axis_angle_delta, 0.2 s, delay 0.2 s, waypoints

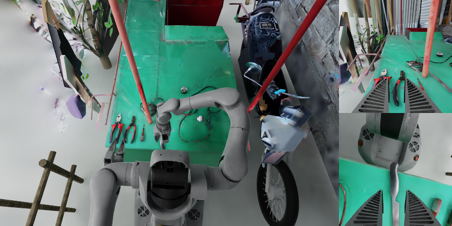R 323 65 51, -5 6 -100, -24 97 7, 53. L 263 310 142, 94 0 -35, 0 -100 0, 35. Camera -158 -4 1291, 48 2 -88, 5 -100 1

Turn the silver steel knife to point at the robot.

right position: -0.4 -0.1 -0.4; rotation: 0.70 -0.31 0.64 0.5; gripper: 5.3
left position: 0.0 0.0 0.1; rotation: 0.24 0.84 0.49 0.7; gripper: 3.6
